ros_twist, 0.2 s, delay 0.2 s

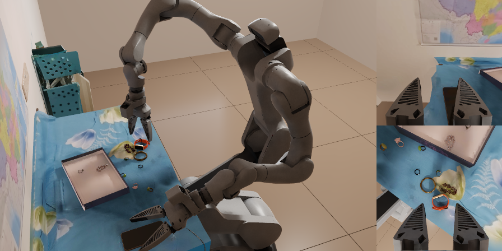R 283 -241 62, 0 0 -100, 62 -79 0, 98. L 423 336 95, 93 0 -38, 0 -100 0, 119. Base. Camera 525 1131 1060, -27 -78 -56, -94 33 0

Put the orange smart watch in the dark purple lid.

right_twist: {linear: {x: 0.002, y: -0.002, z: -0.031}, angular: {x: -0.05, y: 0.00, z: 0.05}}
right_gripper: {position: 0.100}
left_twist: {linear: {x: 0.000, y: 0.000, z: 0.000}, angular: {x: 0.00, y: 0.00, z: 0.00}}
left_gripper: {position: 0.119}
cmd_vel: {linear: {x: 0.000, y: 0.000}, angular: {z: 0.00}}
